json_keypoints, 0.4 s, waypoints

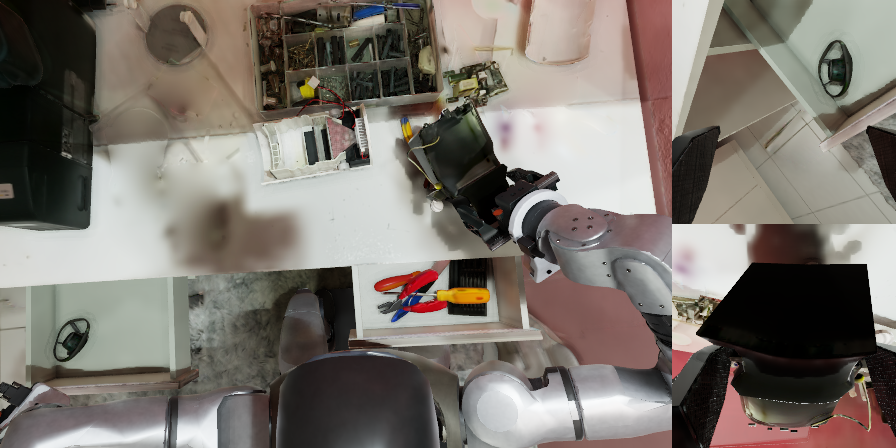R 242 -170 127, 46 27 -85, -50 86 0, 69. L 20 487 48, 51 37 -78, -61 -49 -63, 81. Camera 151 -6 703, 11 5 -99, -6 -100 -5
{"right": {"points": [186.9, -201.6, 228.8, 264.4, -208.1, 127.0, 219.2, -131.0, 126.9]}, "left": {"points": [-41.0, 442.0, 140.6, -10.4, 462.2, 15.6, 50.8, 511.2, 79.4]}}

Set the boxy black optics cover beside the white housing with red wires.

{"right": {"points": [165.9, -138.6, 245.7, 226.5, -99.3, 146.9, 188.3, -69.4, 147.2]}, "left": {"points": [-40.8, 442.0, 140.6, -10.7, 462.1, 15.3, 51.2, 511.7, 79.8]}}
